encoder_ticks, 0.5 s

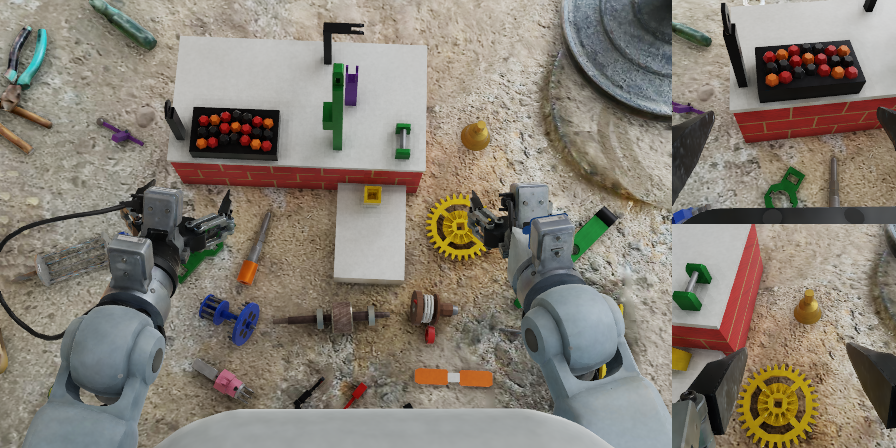R joints -86 68 21 113 23 -35 12, 419 -216 191, 73 8 -68, 11 -99 0, 66. L joints 92 -71 -26 -116 -18 28 -4, 420 203 229, 81 -14 -58, -15 -99 3, 101. Camera 104 12 1201, 26 0 -97, -1 -100 0
1064,2821,2283,3331,2315,1648,2179,66,3094,1241,1757,728,1848,2372,2000,101

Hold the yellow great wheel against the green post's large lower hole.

1209,2726,2121,3243,2614,1575,2403,64,3094,1241,1757,728,1848,2372,2000,101
